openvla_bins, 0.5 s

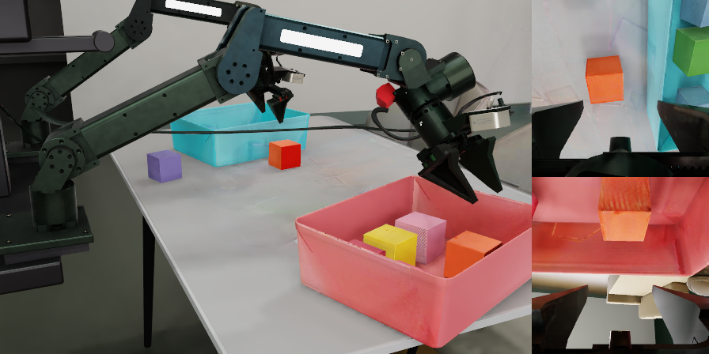R 315 20 810, 48 82 -31, 73 -19 66, 74. L 12 -159 1393, 19 82 53, -50 -39 78, 85. Camera 415, 0 -95 -31

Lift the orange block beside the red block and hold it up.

128 128 128 128 128 128 194 140 148 128 134 130 124 221
